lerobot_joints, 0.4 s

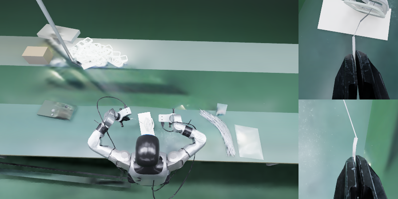R joints -76 -69 54 -30 9 61 60, 324 -134 165, 47 14 -87, 88 3 48, 0. L joints -81 84 -58 -8 -54 48 -59, 300 149 165, 22 -56 -80, -92 -39 2, 0. Camera -150 6 1191, 51 0 -86, 3 -100 1
{"right_j1.pos": -76.2, "right_j2.pos": -69.3, "right_j3.pos": 54.5, "right_j4.pos": -30.3, "right_j5.pos": 9.0, "right_j6.pos": 60.8, "right_j7.pos": 60.4, "right_grip.pos": 0, "left_j1.pos": -81.0, "left_j2.pos": 84.1, "left_j3.pos": -58.2, "left_j4.pos": -8.0, "left_j5.pos": -53.6, "left_j6.pos": 48.4, "left_j7.pos": -59.4, "left_grip.pos": 0}

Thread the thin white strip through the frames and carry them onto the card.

{"right_j1.pos": -79.2, "right_j2.pos": -62.1, "right_j3.pos": 58.0, "right_j4.pos": -33.3, "right_j5.pos": 6.9, "right_j6.pos": 69.6, "right_j7.pos": 58.5, "right_grip.pos": 0, "left_j1.pos": -78.3, "left_j2.pos": 87.5, "left_j3.pos": -60.1, "left_j4.pos": -4.9, "left_j5.pos": -49.1, "left_j6.pos": 41.2, "left_j7.pos": -64.1, "left_grip.pos": 0}
